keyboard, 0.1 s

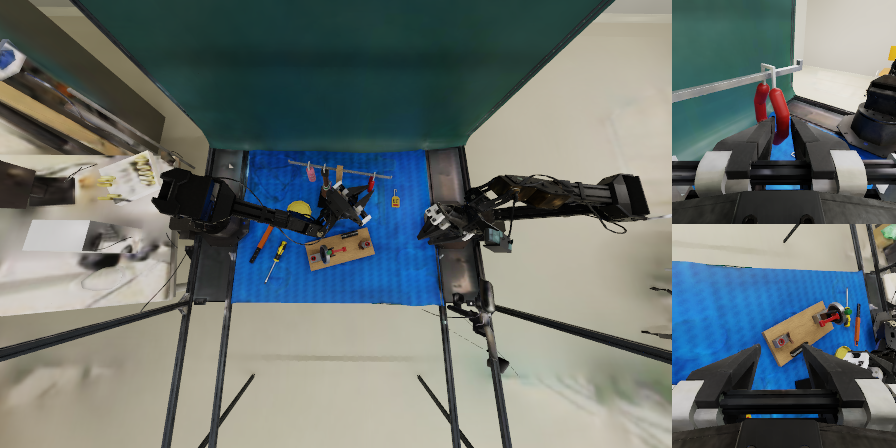R 260 531 64, -55 69 -47, -83 -52 21, 44. L 109 567 227, 79 -2 62, 62 -1 -79, 11. Camera 802, 0 98 20, 100 0 0

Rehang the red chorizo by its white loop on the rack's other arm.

L> a8 w1 x11
